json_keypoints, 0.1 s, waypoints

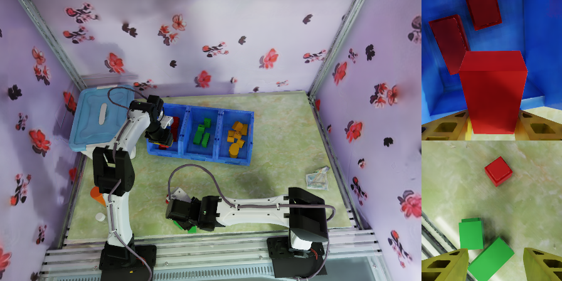R 126 87 104, 33 35 -88, 71 -70 -1, 44. L 429 182 95, 5 -13 -99, -33 -94 11, 31. Camera -105 -3 953, 53 -2 -85, -6 -100 -2
{"right": {"points": [86.5, 45.0, 209.3, 103.7, 109.0, 104.4, 149.1, 64.5, 103.9]}, "left": {"points": [422.1, 198.3, 214.1, 420.2, 158.2, 98.1, 437.0, 206.3, 92.5]}}

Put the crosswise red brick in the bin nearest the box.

{"right": {"points": [62.2, 62.9, 185.5, 74.5, 126.8, 79.8, 123.2, 85.4, 79.7]}, "left": {"points": [441.2, 198.5, 215.2, 450.7, 166.2, 99.6, 455.0, 185.5, 96.3]}}
